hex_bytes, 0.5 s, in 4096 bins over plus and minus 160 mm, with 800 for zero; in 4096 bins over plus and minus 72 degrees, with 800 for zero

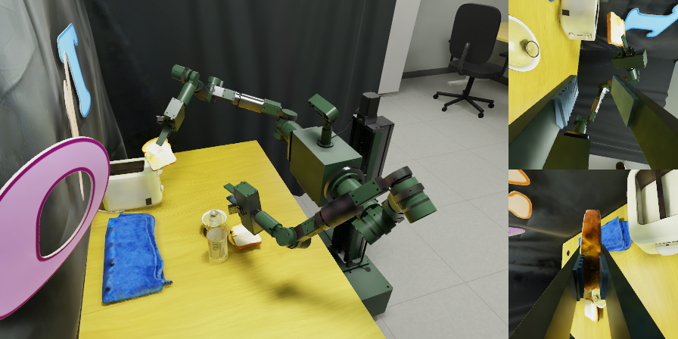R -340 629 1093, -39 59 -70, -17 70 69, 12. L -80 709 902, -57 10 81, -15 -99 2, 42. Base. Head 0 32. Camera 922, 0 56 83, 100 0 0

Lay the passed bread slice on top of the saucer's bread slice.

1B9676683B2866FA8AE20787B25ABE7418E277B886800800800800800
